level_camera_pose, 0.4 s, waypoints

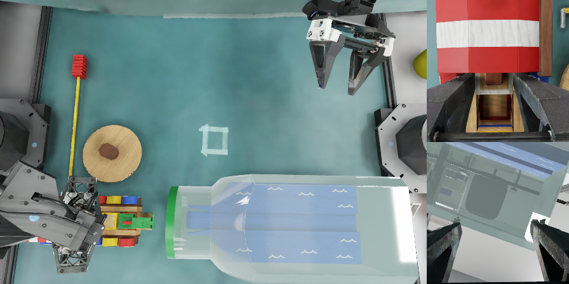R 229 487 212, -19 44 -88, 93 36 -2, 60. L -249 574 -32, -39 92 0, 2 1 100, 31. Camera 667, 1 98 21, 100 -1 0
R557622303481544412593536498060 L438643242461592500502501600031

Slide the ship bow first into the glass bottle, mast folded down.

L440643243461592500501500600000
